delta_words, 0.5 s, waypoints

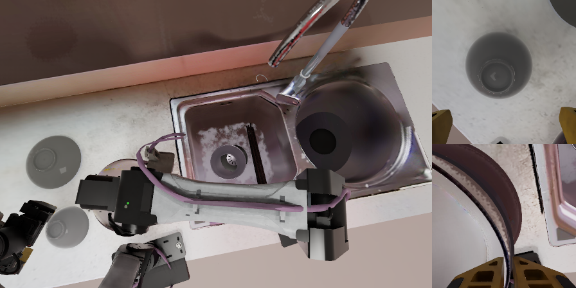R -138 554 0, -14 99 0, 99 13 -7, 6. L -424 563 -82, -15 99 6, 39 0 92, 86. Camera 699, 0 97 23, 100 0 0

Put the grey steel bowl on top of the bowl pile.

R right 15 up 44 away 7 ccw 1 tipleft 3 open 14 L right 0 tipaway 0 close 1
